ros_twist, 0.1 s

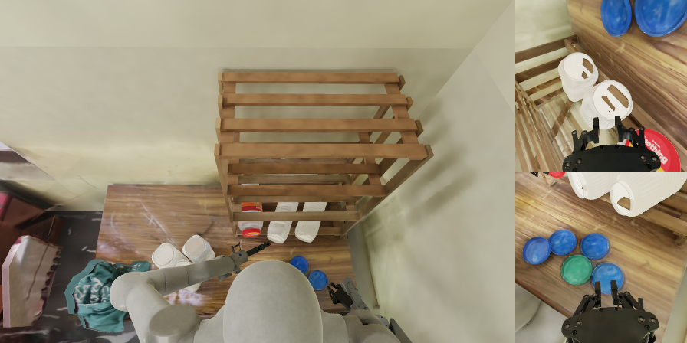R 162 -293 170, 61 42 -67, 57 -82 0, 15. L 345 -12 166, 46 -72 -53, -6 57 -82, 24. Camera 43 40 1412, 49 -1 -87, -1 -100 1

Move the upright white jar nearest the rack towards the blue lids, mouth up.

right_twist: {linear: {x: 0.000, y: 0.000, z: 0.000}, angular: {x: 0.00, y: 0.00, z: 0.00}}
right_gripper: {position: 0.015}
left_twist: {linear: {x: -0.014, y: 0.132, z: 0.063}, angular: {x: -0.33, y: 0.42, z: 0.50}}
left_gripper: {position: 0.024}
